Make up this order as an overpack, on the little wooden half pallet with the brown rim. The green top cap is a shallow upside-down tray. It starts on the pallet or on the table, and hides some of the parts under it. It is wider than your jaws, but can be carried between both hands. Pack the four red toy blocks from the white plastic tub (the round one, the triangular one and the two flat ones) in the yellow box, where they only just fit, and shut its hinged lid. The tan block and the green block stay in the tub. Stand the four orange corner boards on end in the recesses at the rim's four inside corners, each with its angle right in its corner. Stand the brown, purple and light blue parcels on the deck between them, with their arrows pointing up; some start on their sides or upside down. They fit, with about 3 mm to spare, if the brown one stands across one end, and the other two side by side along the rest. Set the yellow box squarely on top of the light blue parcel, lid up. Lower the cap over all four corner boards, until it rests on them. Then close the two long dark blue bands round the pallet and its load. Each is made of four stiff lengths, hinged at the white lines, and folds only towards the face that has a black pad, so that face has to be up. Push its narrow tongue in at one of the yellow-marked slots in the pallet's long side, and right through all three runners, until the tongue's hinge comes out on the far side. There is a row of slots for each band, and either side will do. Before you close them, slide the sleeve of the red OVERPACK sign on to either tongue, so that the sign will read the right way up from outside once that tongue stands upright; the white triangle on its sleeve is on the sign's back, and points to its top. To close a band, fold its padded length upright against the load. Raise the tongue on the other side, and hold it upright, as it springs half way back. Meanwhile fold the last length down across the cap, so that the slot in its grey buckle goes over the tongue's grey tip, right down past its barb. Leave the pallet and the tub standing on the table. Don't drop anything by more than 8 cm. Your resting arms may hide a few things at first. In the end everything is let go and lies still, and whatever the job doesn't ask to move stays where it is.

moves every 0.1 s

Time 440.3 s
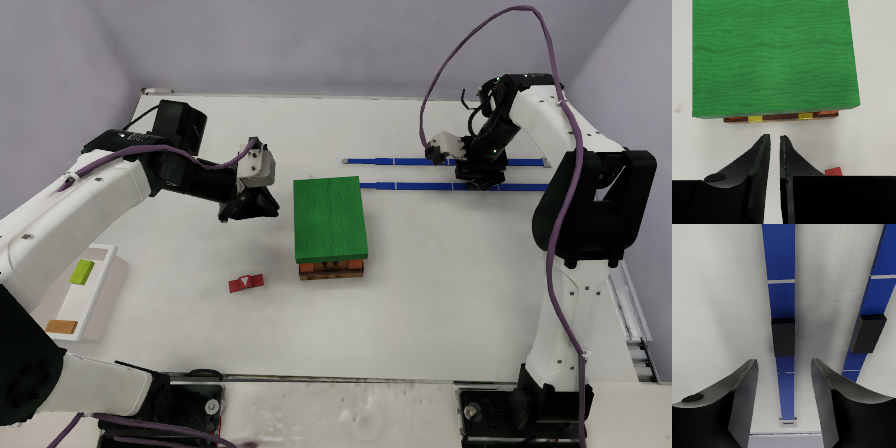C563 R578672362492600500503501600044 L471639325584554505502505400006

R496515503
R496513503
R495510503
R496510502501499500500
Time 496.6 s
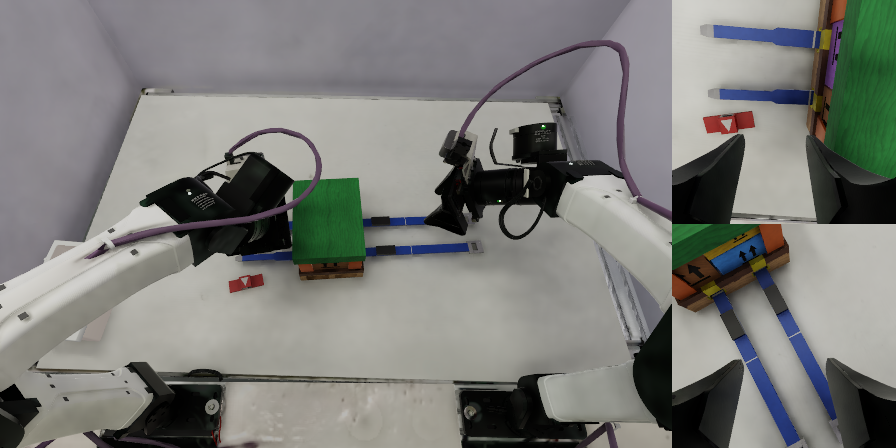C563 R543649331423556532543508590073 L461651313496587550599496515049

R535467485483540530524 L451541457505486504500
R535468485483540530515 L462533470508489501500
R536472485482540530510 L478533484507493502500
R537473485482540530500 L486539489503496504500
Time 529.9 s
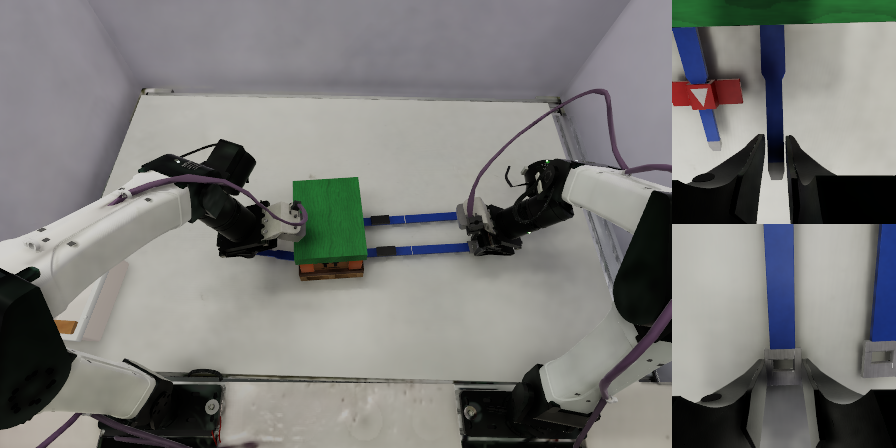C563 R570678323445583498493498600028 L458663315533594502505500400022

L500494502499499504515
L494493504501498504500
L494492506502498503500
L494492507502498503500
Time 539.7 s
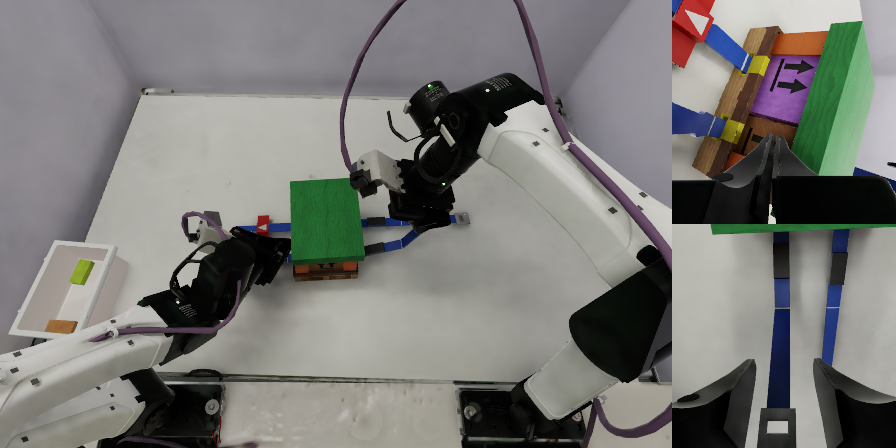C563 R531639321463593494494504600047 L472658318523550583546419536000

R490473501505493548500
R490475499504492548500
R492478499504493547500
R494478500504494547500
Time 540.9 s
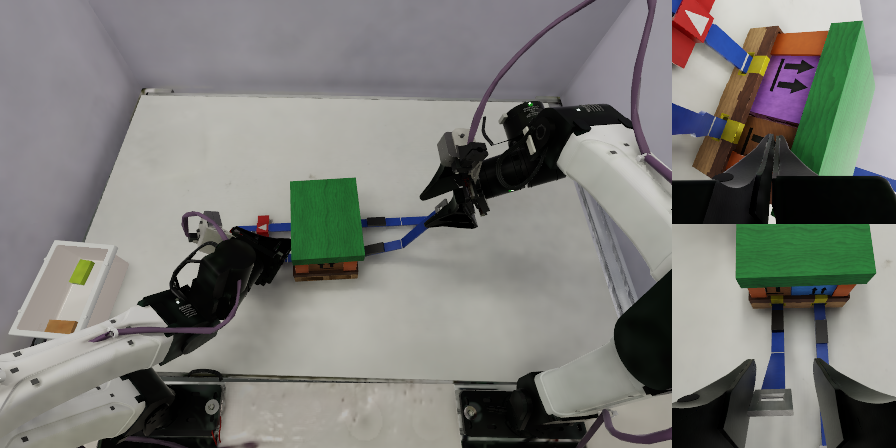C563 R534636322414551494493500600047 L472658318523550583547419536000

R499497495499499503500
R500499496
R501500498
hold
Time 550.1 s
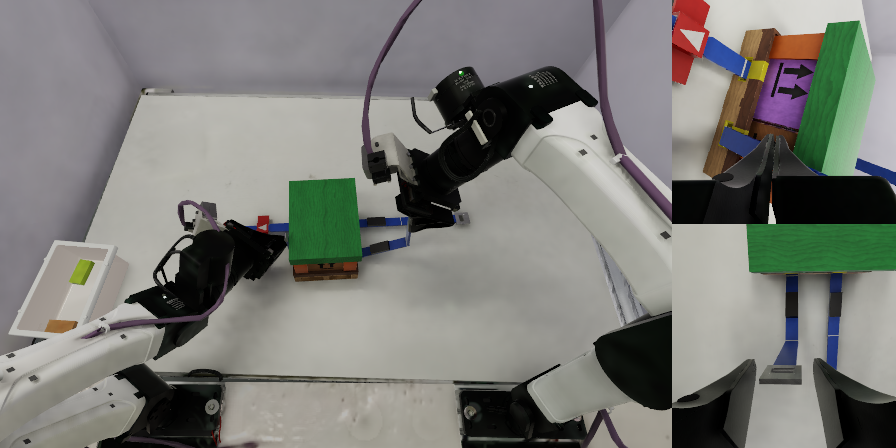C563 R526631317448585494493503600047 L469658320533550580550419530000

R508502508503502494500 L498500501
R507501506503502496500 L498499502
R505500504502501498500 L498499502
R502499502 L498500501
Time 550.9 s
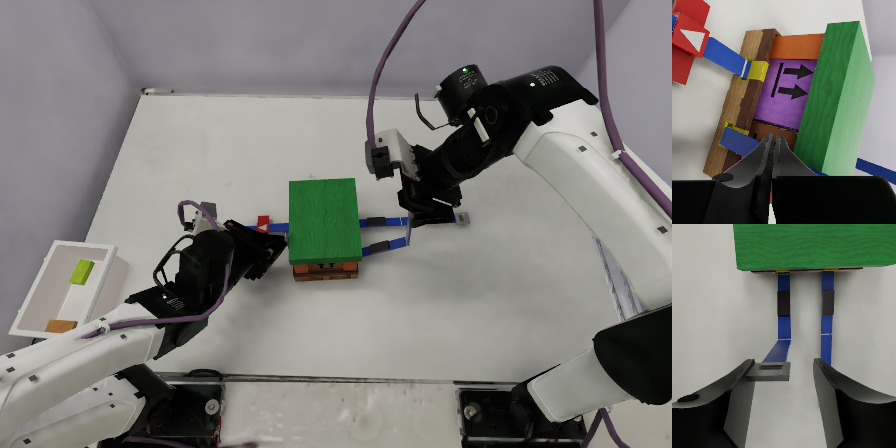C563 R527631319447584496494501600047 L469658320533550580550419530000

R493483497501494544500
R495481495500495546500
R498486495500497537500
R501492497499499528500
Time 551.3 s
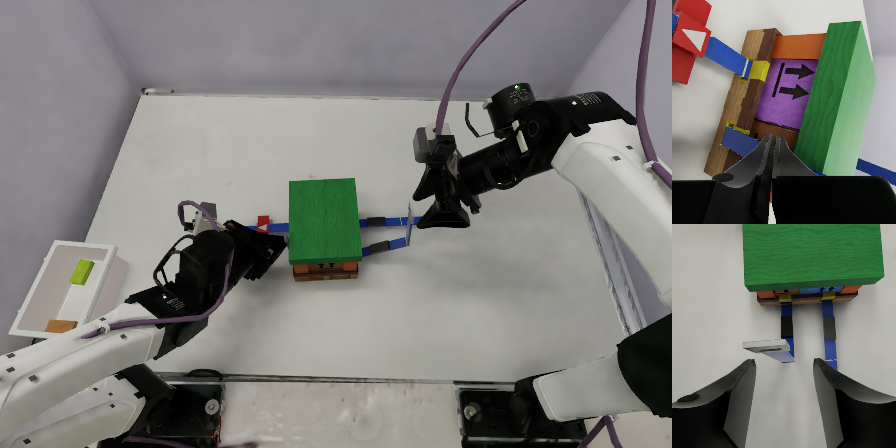C563 R530632319421561495497504600047 L469658320532550580550419531000

R498492498502498519500
R495490497503497514500 L500498501
R493490496504497511500 L500498501
R493492496503497509500 L500498501
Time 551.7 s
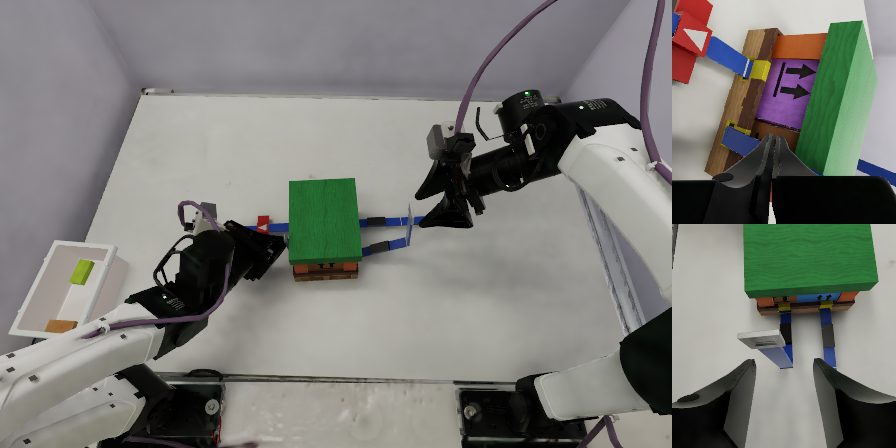C563 R531632319416554495497504600047 L469658320532550580550419531000

R494493496502498508500 L500498502
R495493496502498508500 L500498501
R496493496502498507500 L500498501
R497493497502499505500 L500498501
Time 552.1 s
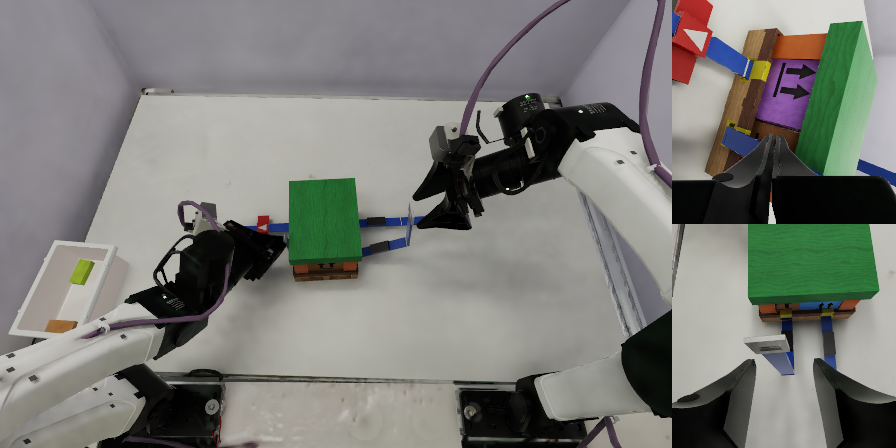C563 R530631319414550495495502600047 L469658320532550580550419531000

R498495499502499503500 L500498501
R499498500 L500498501
L500498501
R501502500 L500498501
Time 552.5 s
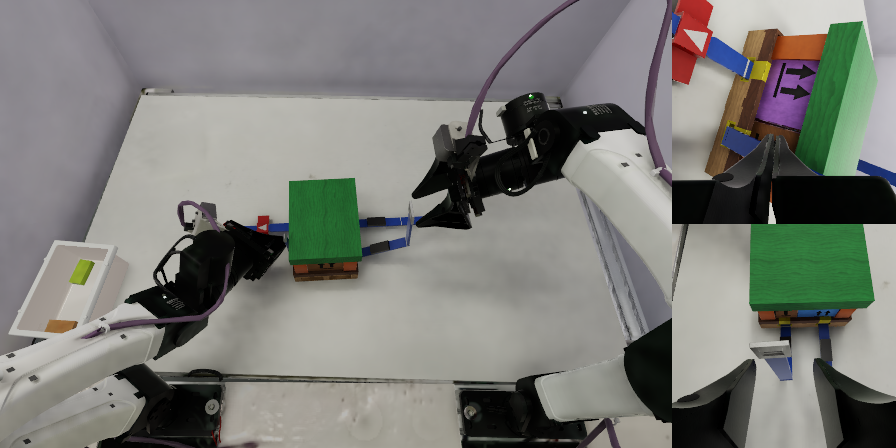C563 R529629318412548495494500600047 L469658320532550580550419531000

R501503500 L500498501
R501503500
R501503500
R501503500
R501502500 L501498501
R501502500
R501502500
R501502500
R501502500
R501502500
R501502500
R500502500
R500502500
R497503495498500499500
R495503489497500498500
R492503489500499499500
R489499492504499499500
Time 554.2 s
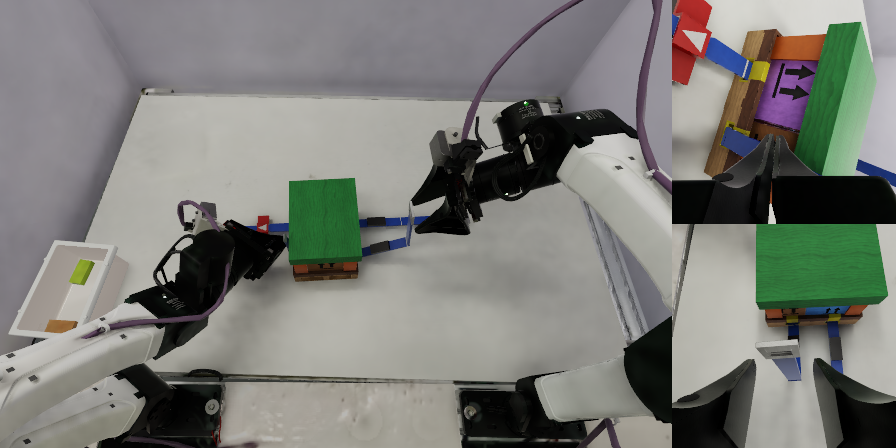C563 R528632316413548493494504600047 L469658320532550580550419531000

R487495496509498500494
R487492499512497501494
R491492501510498501482
R495494502508499501482
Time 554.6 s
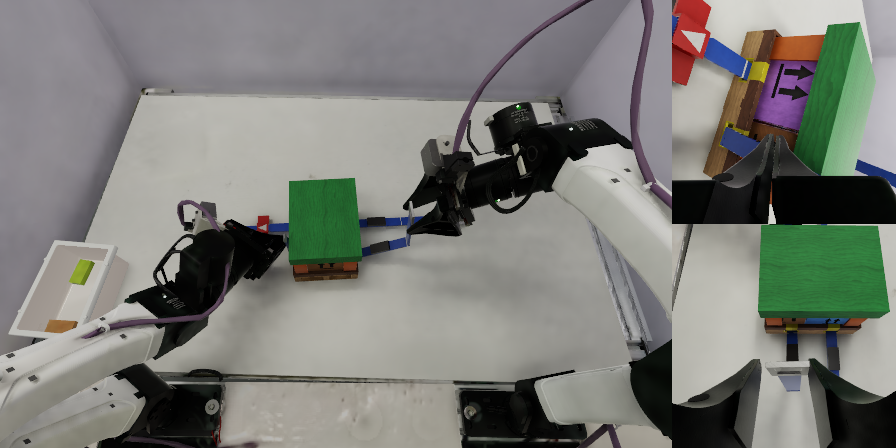C563 R525631315413548494491498600034 L469658320532550580550419531000

R497494502505500500482
R498495500504500500485
R498494499504500500491
R498494499503500500491
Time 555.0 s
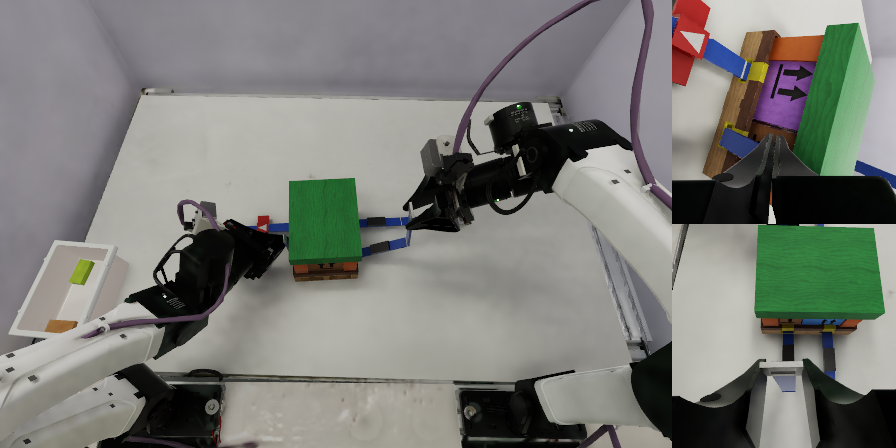C563 R525631316413548495491495600028 L469658320532550581550419531000

R498495499503500500491
R498495500
R486491506500503496490
R474487511499506492490
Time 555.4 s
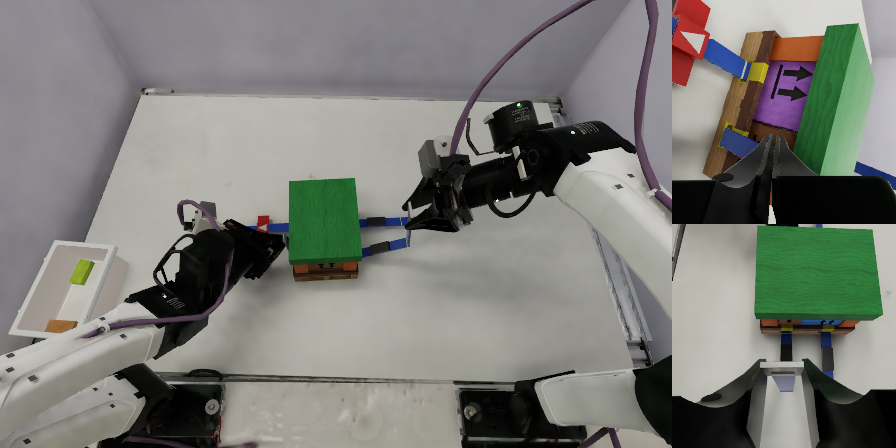C563 R524631316414551496492495600028 L469658320532550581550419531000

R475487512499506493490
R468485511499505493490
R464488511499505493490
R470491511499504495490
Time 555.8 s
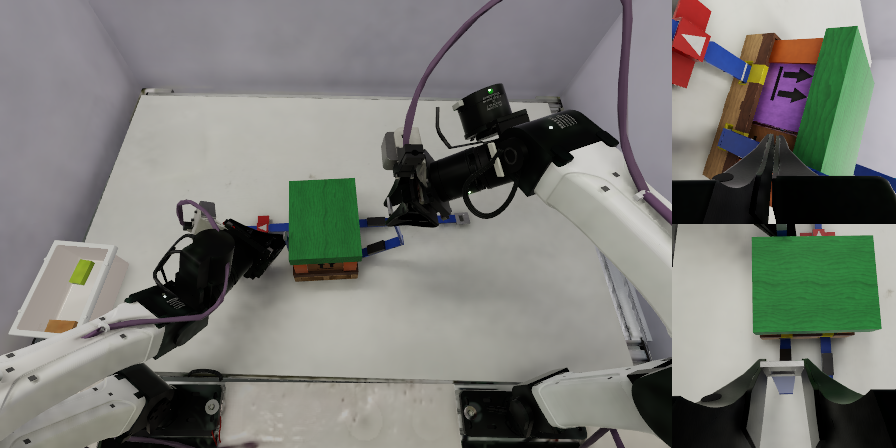C563 R515627316420560498495497600028 L469658321531550581550419531000

R463493511499503495490 L501501498
R460497511499503495490 L501501498
R465498511499502496490 L501501498
R463503506497502494490 L500502498
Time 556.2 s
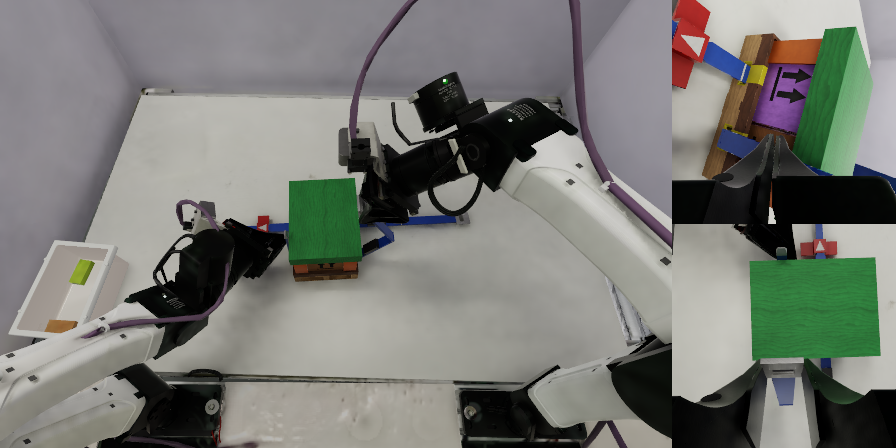C563 R505626316424565497495498600028 L469658321531549581549419531000

R465508503495502491490 L500502498
R457512502496502489490 L501502498
R453516500497502488490 L501502498
R454520498498502489490 L501502498
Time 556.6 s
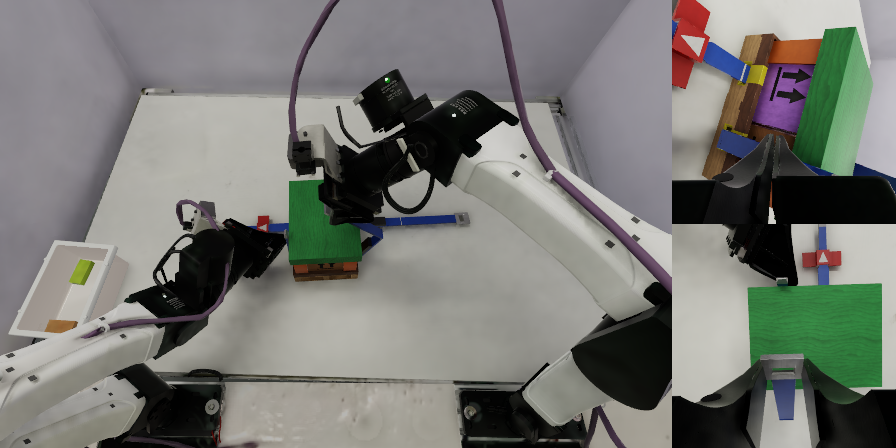C563 R493628316431572497495500600028 L469658321531549581549419531000

R457522499498502489490 L500502499
R470519500497502492490 L500502499
R472519501498502493490 L500502499
R476518502498501494490 L501502498
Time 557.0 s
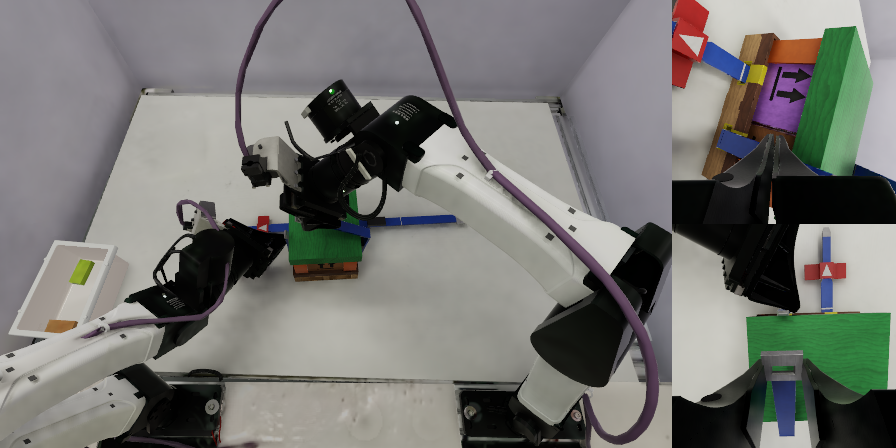C563 R483632315436577497495499600028 L469658321531549581549419530000

R479516502498501495490 L501502498
R478516503499501496490 L500502499
R480515503499501497490 L500502499
R481514504500501497490 L500502499
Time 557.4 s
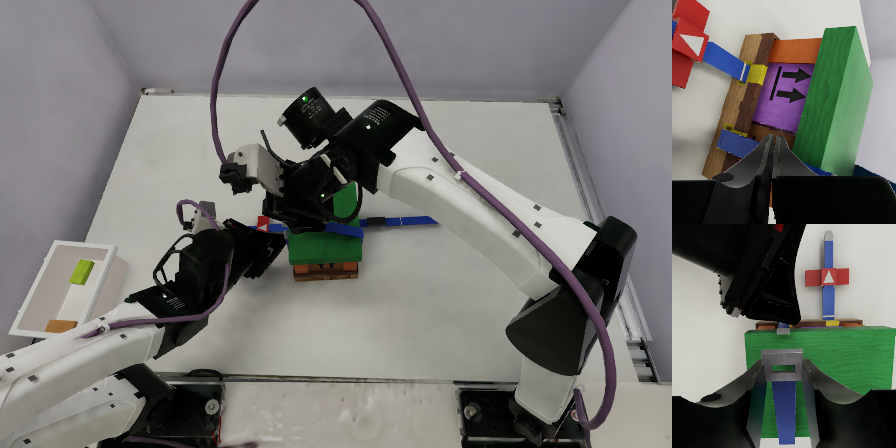C563 R479635315440580497495500600028 L469658321531549581549419531000

R483512504 L500502499
R484511503
R484509502500500500490
R483509501
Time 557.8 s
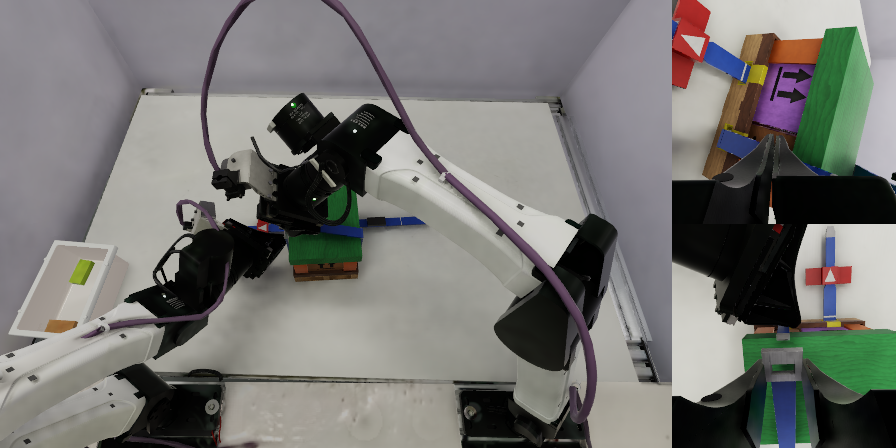C563 R477637315443582498495499600028 L469658321531550581549419531000

R481510501
R480510500499499501490
R480509501
R481507501
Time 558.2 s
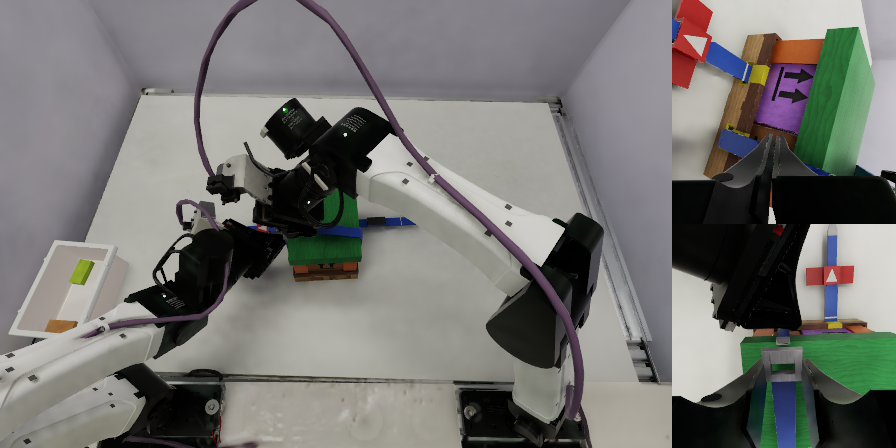C563 R476639315445583498495499600028 L469658321531550581549419531000

R482505501499499503490
R483503500499499503490
R483503500499499503490
R484502500499499504490
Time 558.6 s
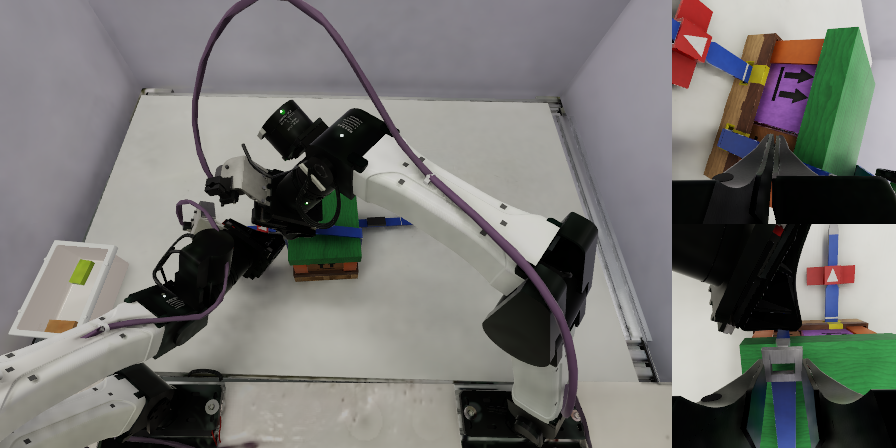C563 R476639315445584498495499600028 L469658321531550581549419531000

R484502500499499504490
R485501501499499504490
R486500501499499504490
R488497500499499505490 L502499499
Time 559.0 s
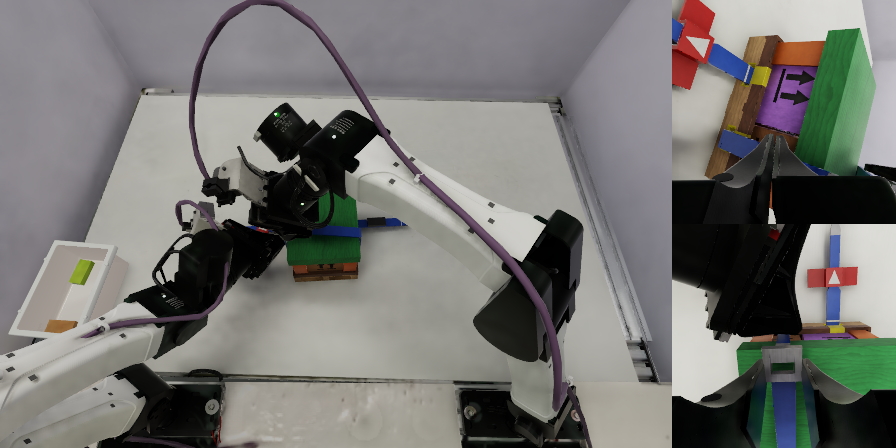C563 R475642316446584497495501600028 L468658321531550581549419531000

R490494499500499505490 L502499499
R491492499501499505490 L502499499
R491492499501499505490 L502499499
R491493499501499505490 L502499499
R491493499501499505490 L502499499
R492493499501499505490 L503499499
R492493499501499505490 L503499499
R492493499501498505490 L503499499
R492493499501498505490 L503499499
R492493499501498505490 L503499499
R492493499501498505490 L503499499
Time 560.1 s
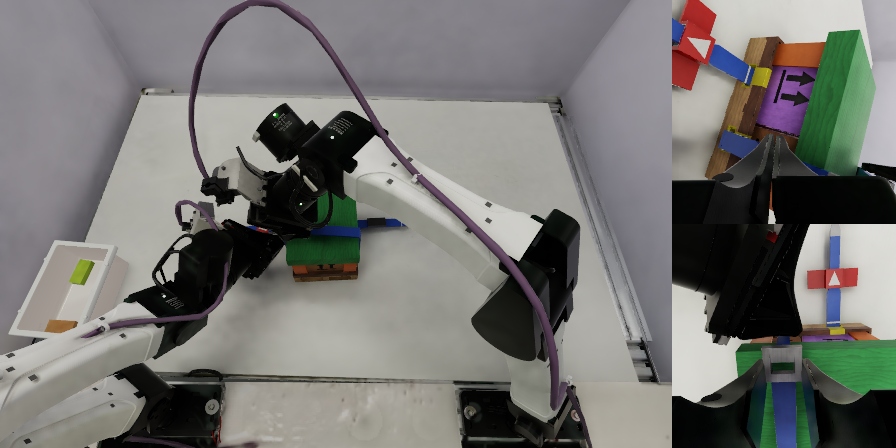C563 R474642316446584497496501600028 L468658321531550581549419531000

R492493499501498505490 L503499499
R492493499501498505490 L503499499
R495494500501498505490 L505497499
R497495501501499505490 L508496500
R499496502501499505490 L509495501
R499496502501499505490 L511497499
R499495501501499505490 L512499498500502500500
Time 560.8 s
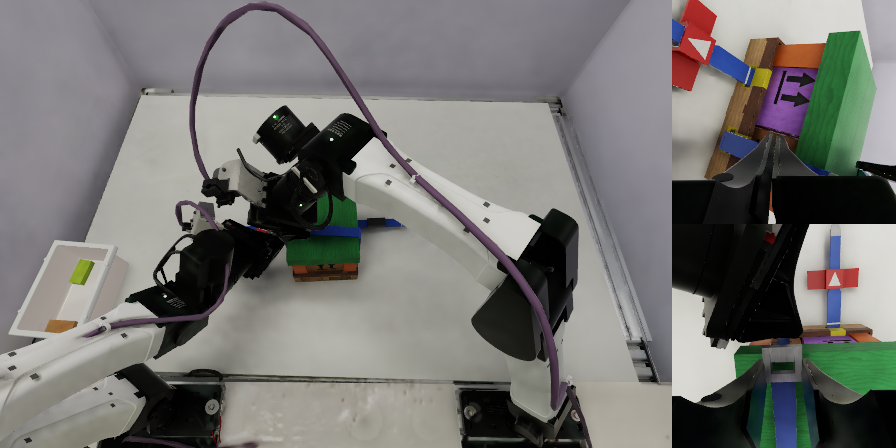C563 R474643316446584497496501600028 L468658321530550581550419532000

R499492501501499505490 L512498498
R499491501501499505490 L512498498499503500500
R499490501501499505490 L511497497499503499500
R499490501501499505490 L511497497499503499500
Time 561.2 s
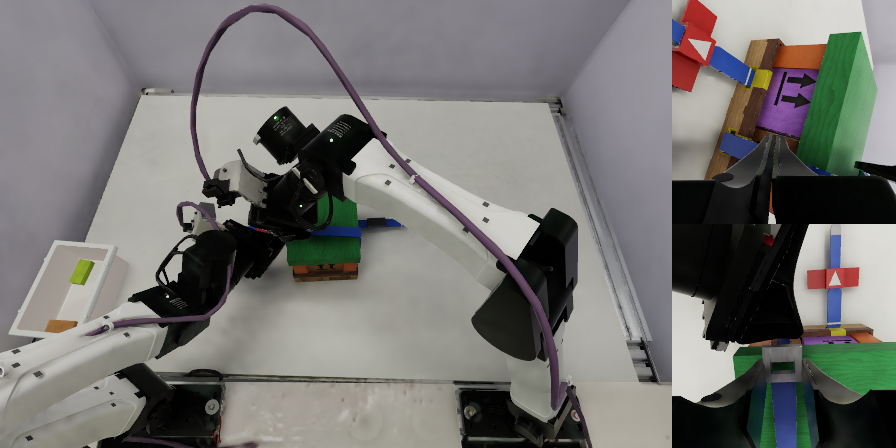C563 R474643316446584497496502600028 L468659321529550582550419532000

R499490501501498505490 L511497497499503499500
R499490501501498505490 L511497497499504499500
R499490501501499505490 L511497497499504499500
R499490501501498505490 L511497497499504499500
R498495503502499505490 L511497497499504499500
R498500505502499506490 L511497497499504499500
R498504505502499506490 L511497497499504499500
R499505504502499505490 L511497497499504499500
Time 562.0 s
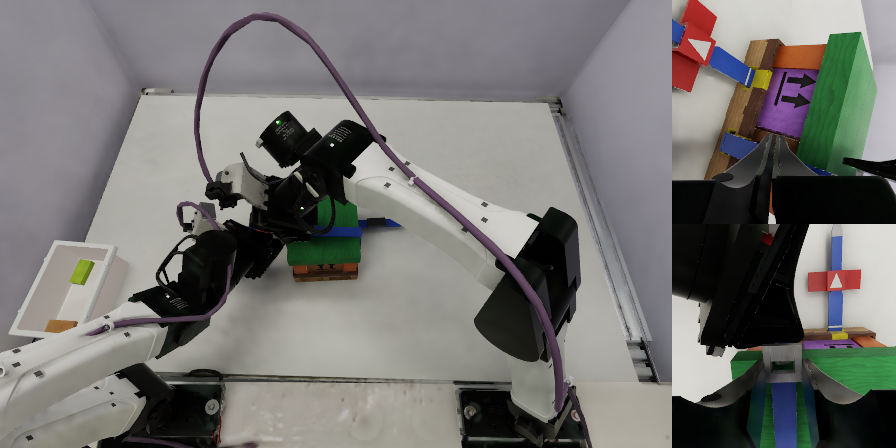C563 R474646316445583496496502600028 L468659321529550582550419532000

R500506503502499504490 L511497497499504499500
R502507501502499503490 L511497497499504499500
R502503502502499502490 L511497497499504499500
R502501502 L511497497499504499500
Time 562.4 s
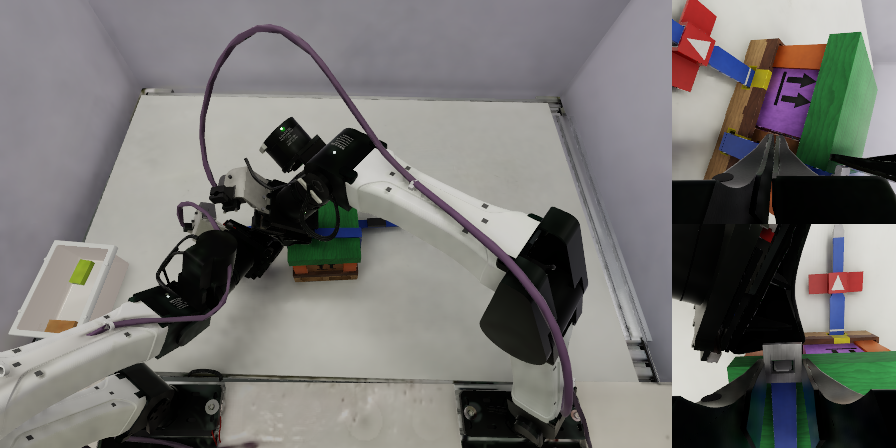C563 R474648316443582497496501600028 L468659321529550582550419532000

R502501502501499501515 L511497497499503499500
R502501502501499501515 L510497497499503499500
R503502502501499500512 L510497497499503499500
R513507503501501495500 L503496501
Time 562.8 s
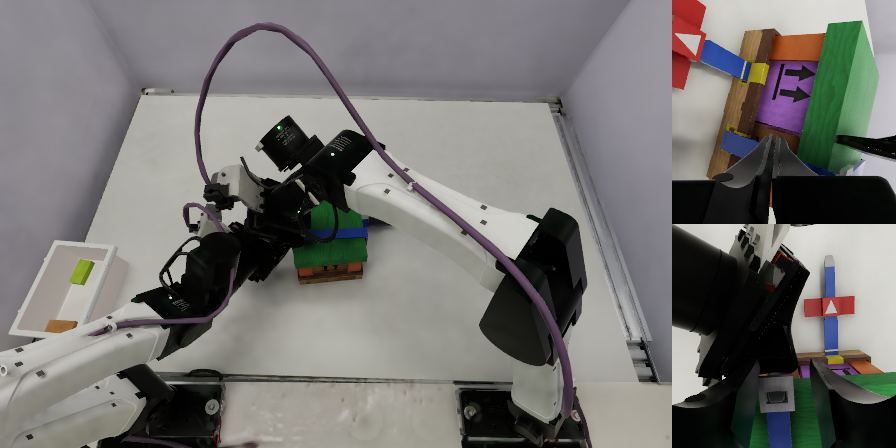C563 R469646315438578495493501600041 L471659319533550580550419530000

R517509504501502493500 L500496503
R516508503501502493500 L499496504
R515506504502502494500 L499495504
R514504504502502495500 L499495505
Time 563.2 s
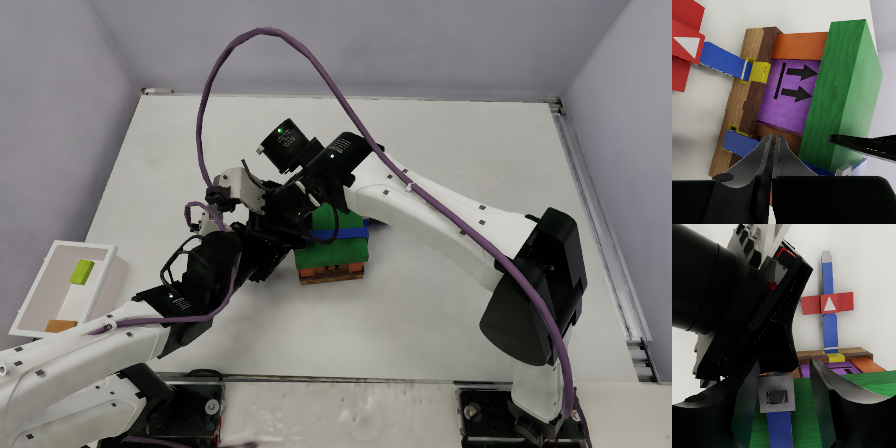C563 R471648315440580495494501600041 L471659319533552579551420532000

R512503503501501495500 L499495505
R511494501500500496500 L499495504
R509486498 L498496503
R507477499 L498498503
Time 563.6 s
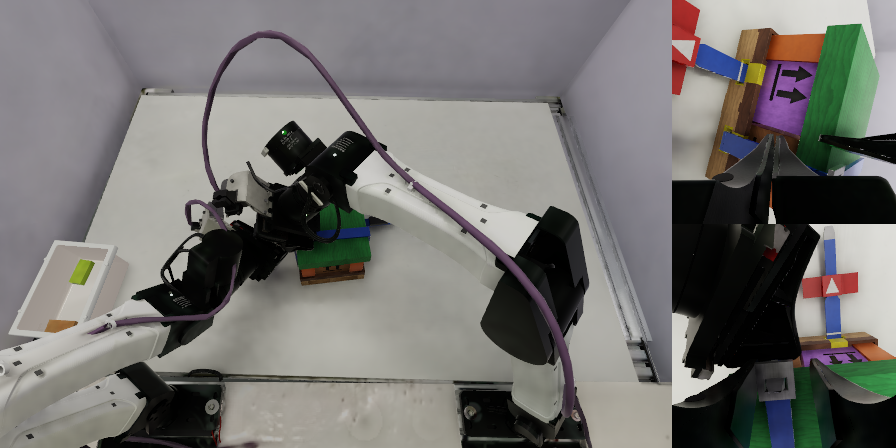C563 R475649315444583495494502600041 L472658319533551579550419531000

R507470500 L497498503
R505468502 L497499502
R502470504502501504500 L497500502
R498477503502500504500 L497501501
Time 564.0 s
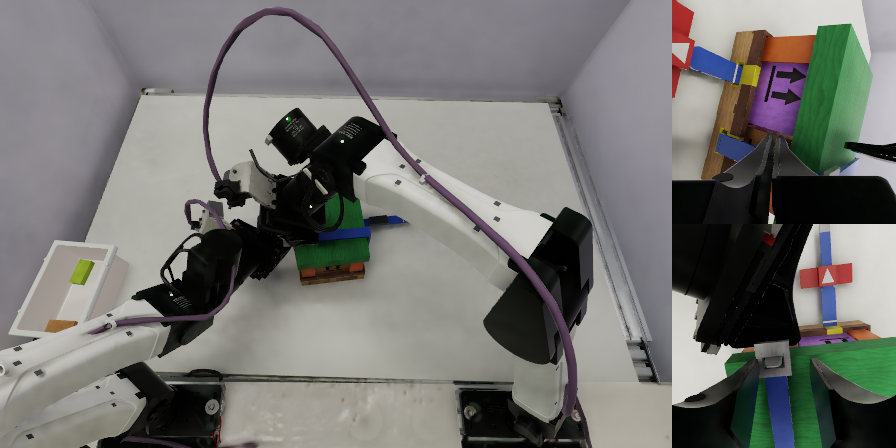C563 R477644316445584496496502600041 L472658320534550580549418530000

R496483501502500504500 L497502500
R495486500501499504500 L497502500
R494486501501499504500 L497502500
R494486501501499504500 L497502500
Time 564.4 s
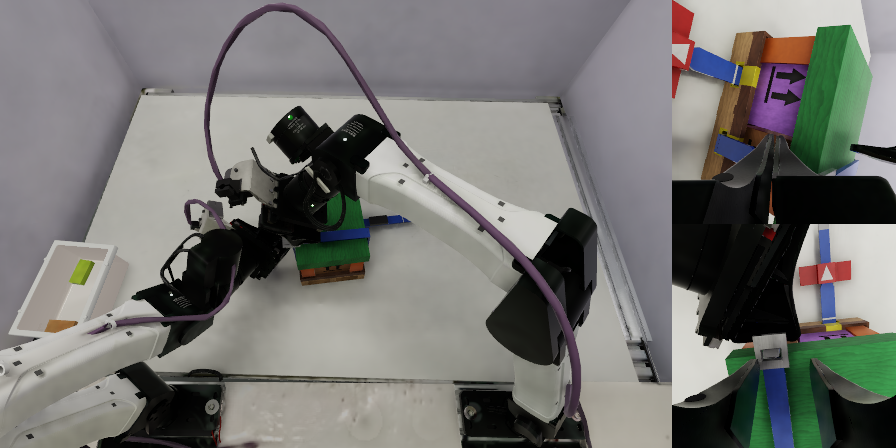C563 R478643316445584496496502600041 L472658320533550580549418530000

R493486501501499504500 L497502500
R493488501501499504500 L498502499
R495493499500499503500 L498502499
R497498497 L498502499
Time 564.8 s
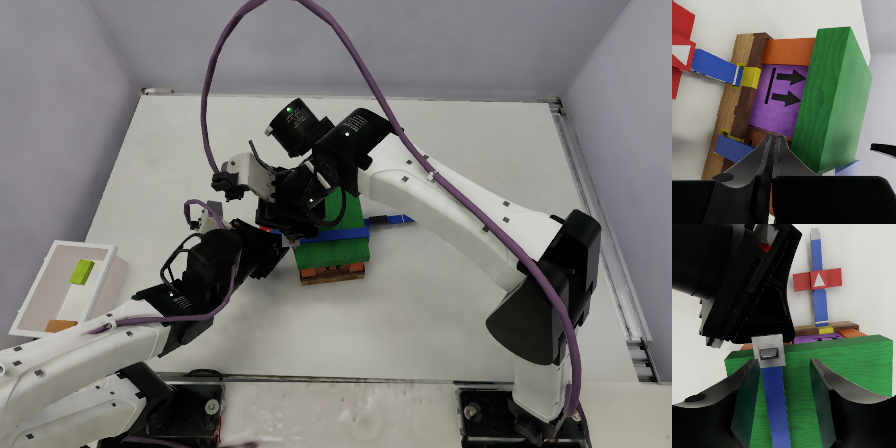C563 R477640317444583498496500600041 L472658320533550580549418530000

R498499497 L498502499
R498499497 L499502499
R498499498 L500502498
R499500499 L499502498
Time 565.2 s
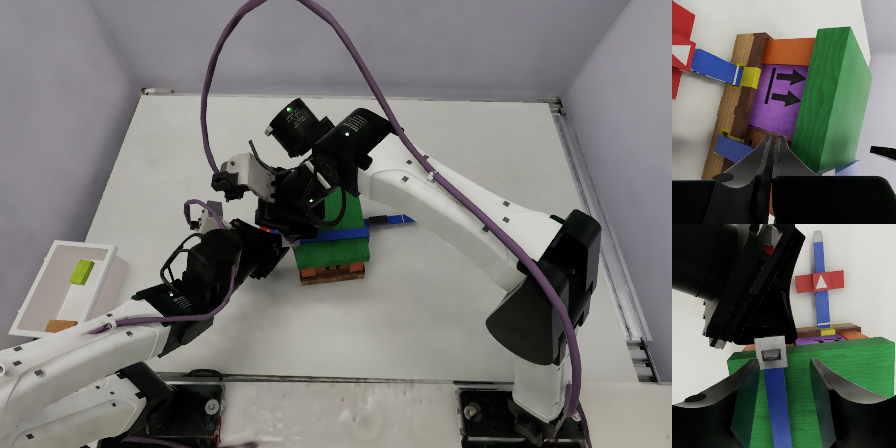C563 R476640316443582496495501600041 L472658320533550580549418530000

L499502499
L499502499
L499502499
L499502499
L499502499
L500502499
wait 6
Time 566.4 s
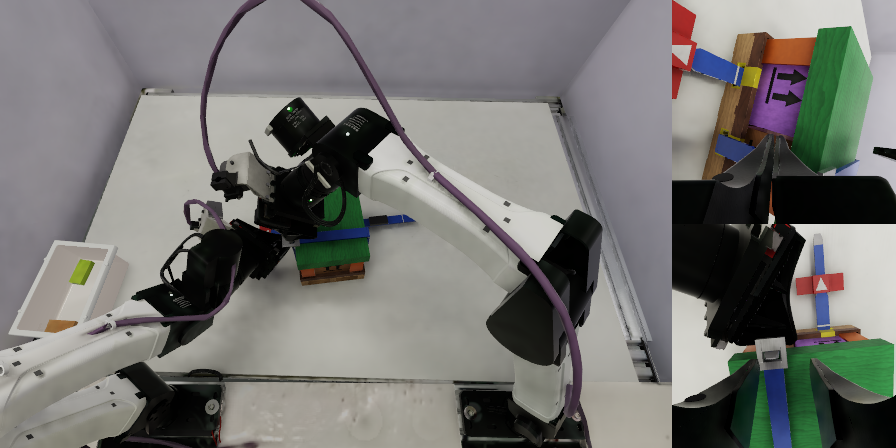C563 R476640316442582496495501600041 L472658320533550580550419530000

R505506499501500501478
R509510498502500502478
R513511497502500501471
R512507499502500502485
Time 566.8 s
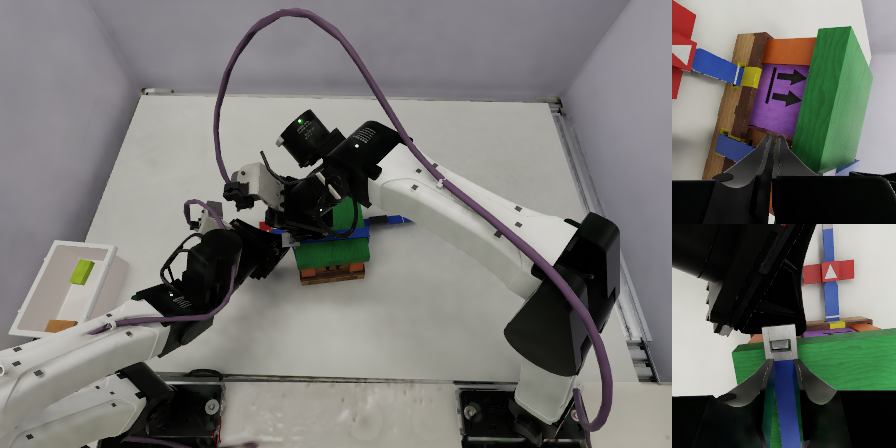C563 R480643314443582496495501600010 L472658320533550580550419530000

R505502502502500502491
R502507502
R499509502
R499511501
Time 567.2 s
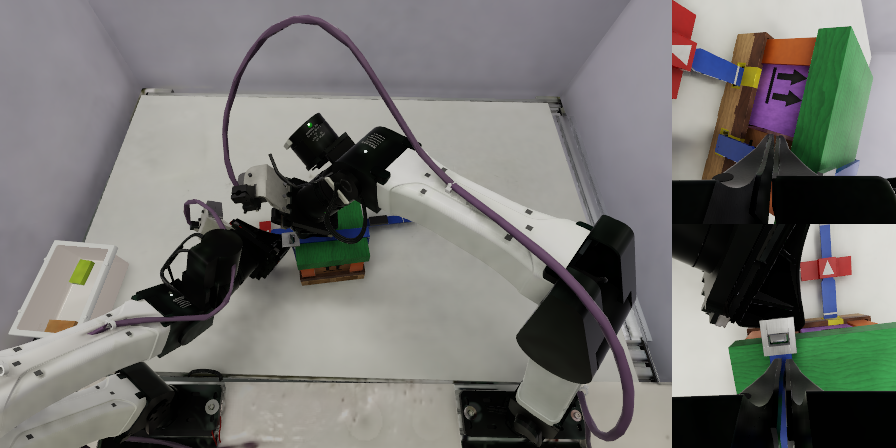C563 R481644314442581498495499600003 L472658320533550580550419530000

R500511500
R500509500
R502510499499500500500
R503511498
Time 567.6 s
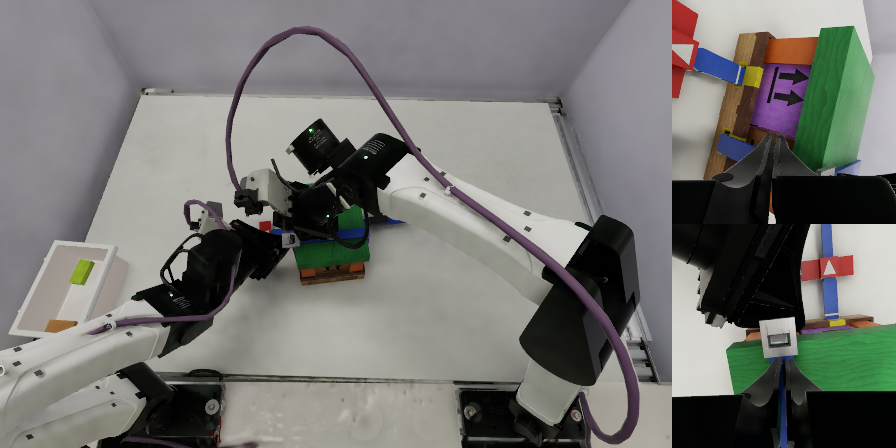C563 R481646314441581498495499600003 L472658320533550580550419531000

R503511498
R503510498498500497500
R503509498498500497500 L501498501
R503509498498500497500 L501498501
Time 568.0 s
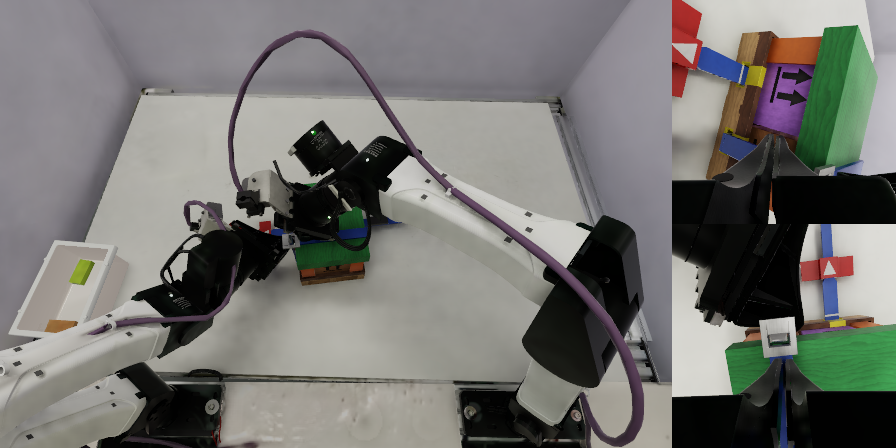C563 R481647314440580499495498600003 L472659320532551580550419531000

R503509498498500497500 L501498501
R503509498498500497500 L501498501
R503509498498500497500 L501498501
R503508498498500497500 L501498501
R502508498498500497500 L501498501
R502508498498500497500 L501498501
R502508498498500497500 L501498501
R502508498498500497500 L501498501
R502507498498500497500 L500498501
R502507498498500497500 L501498501
R502507498498500498500 L501497501
R502506498 L501498500
R502506498 L500498501
R502506498 L500498501
R502506498 L501498501
R502507498 L501498500
R502506498 L501498500
R502506498 L501498501
R502506498 L501498501
R502506498 L501498501
R502506498 L501498501
R502506498 L501498501
R502506498 L500498501
R502506498 L500498501
R505493495497500497500 L496508492497503502500
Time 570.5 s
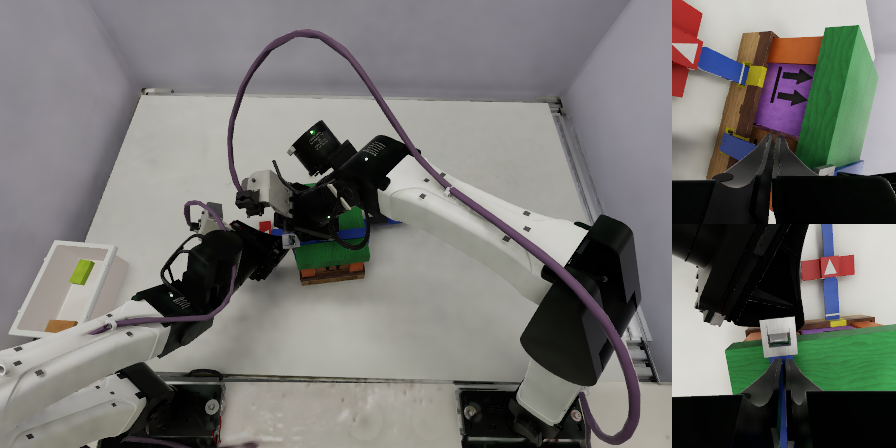C563 R481647314441581498495499600003 L472659320532551580550419531000

R508479493496501497500 L491519484493505504500
R510466493497500497500 L487521470489506504500
R509454495500498500500 L483524457484507504500
R518450505504497504500 L478516461473501499511
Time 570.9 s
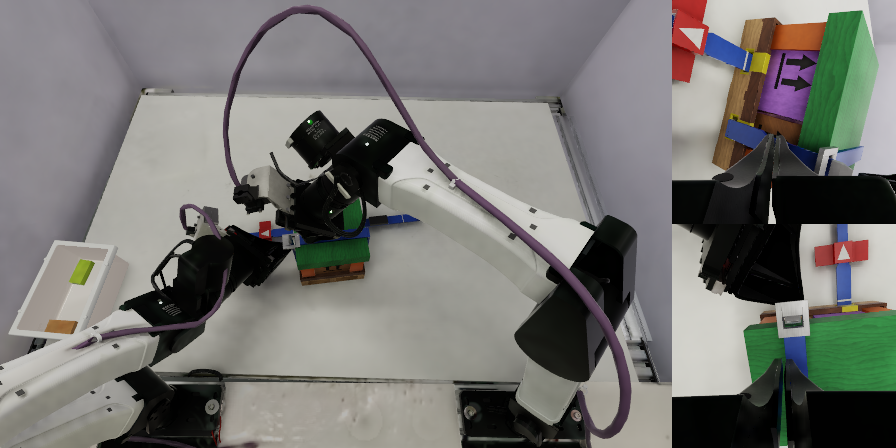C563 R484641312446584493494504600003 L470657315537552577549419531000

R529456513505495505500 L474510471461495494511
R553473519505495504506 L467515484448489492524
R568479523506494505506 L467514489440486489515
R574478524509492507514 L467517487436485487524
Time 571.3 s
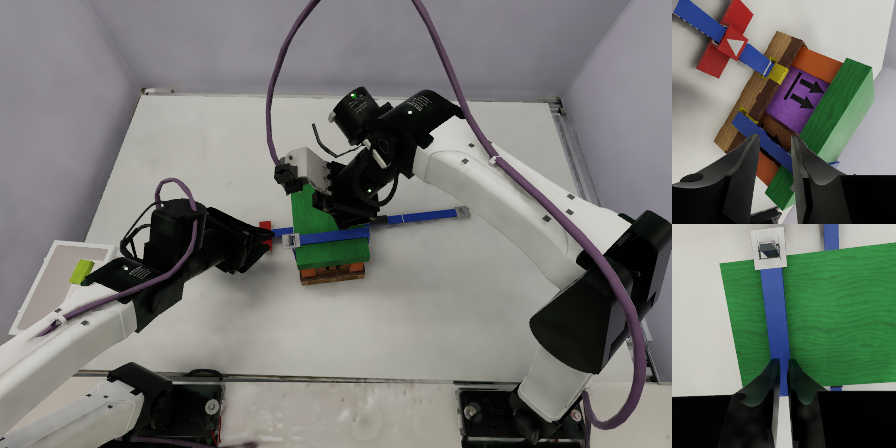C563 R502639318449586492494506600009 L460655319534572561536431563026

R574478523511491508510 L467519481434485486514
R570479523513490509517 L465514481435484486510
R568482522513490508511 L464509484438482487500
R567480526515490508518 L466514488444483490500
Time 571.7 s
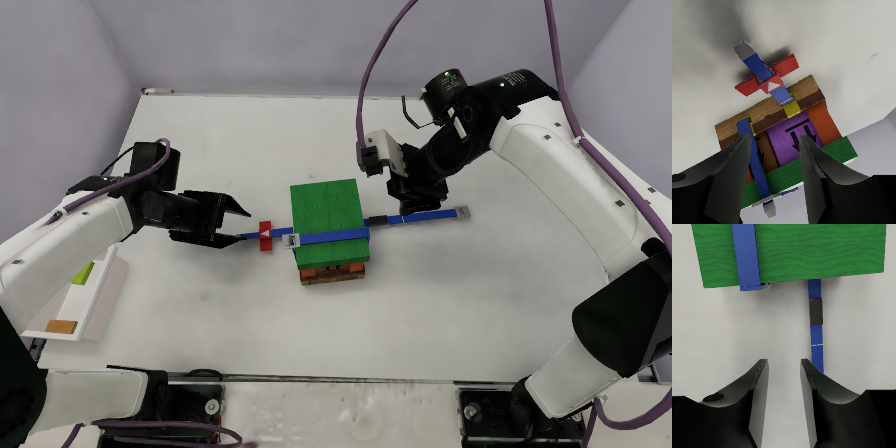C563 R528638327447585496492500600028 L447658327533591526514468594038

R566477530516490508511 L471520488449485492500
R566481531516490507522 L486528485464491494500
R566485532515491507515 L497532485477496495500
R562509531509492503510 L505521480485498496500
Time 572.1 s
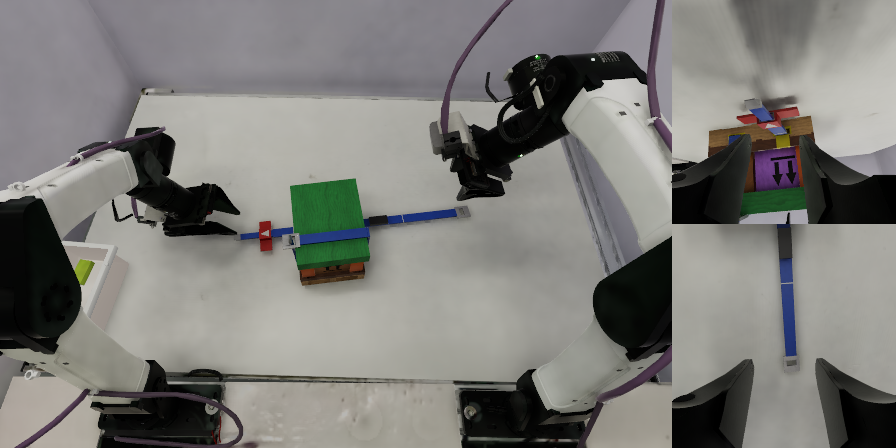C563 R553636336445584503490490599051 L441667332534594507505491599038

R560531529503493499500 L506510481489499496500
R546552526499494499500 L505507477488499496500
R536563526498495499500 L505506475487499496500
R527555526500496499500 L505507473486499497500
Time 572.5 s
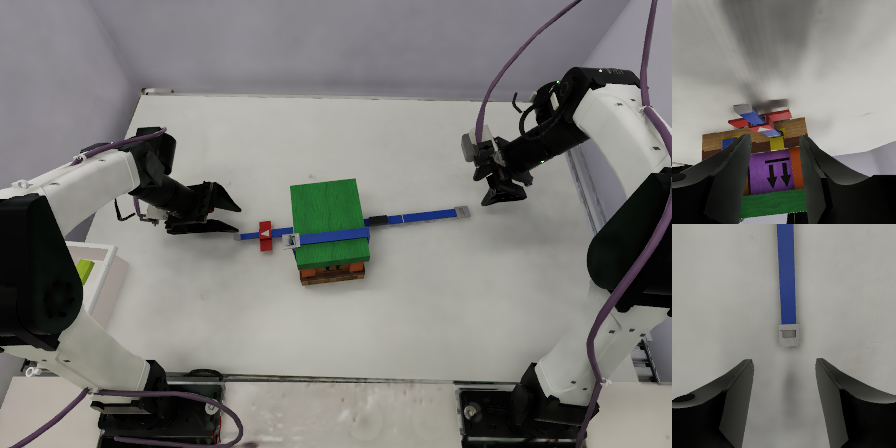C563 R568655342445583494487498599051 L442667333534593509504489599038

R522547527501497499500 L505507472486499497500
R514538515501498499500 L504507473486500497500
R509531507502499499500 L503505476488500498500
R505515504504500499500 L502502482490500498500
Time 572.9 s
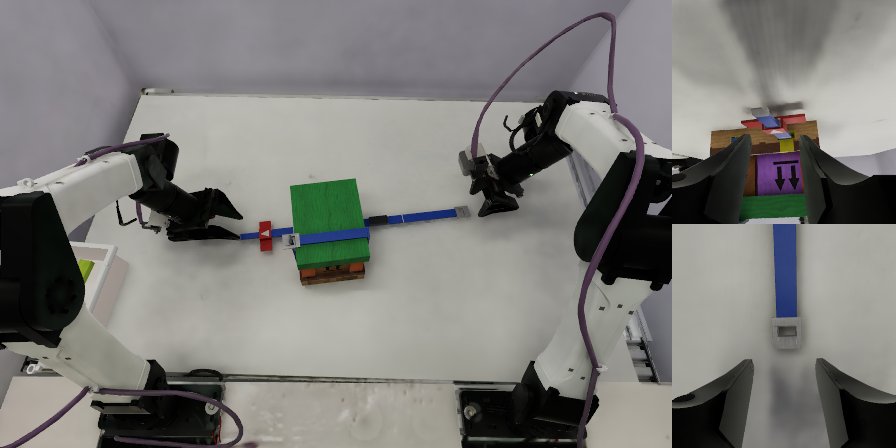C563 R571670344444582488486504599051 L442669329536593503504496600038

R504506504504500499500 L501500486493500499500
R504498508505500499500 L501499491496500500500
R504496507505500499500 L500499495
R504496507505500499500 L500499498
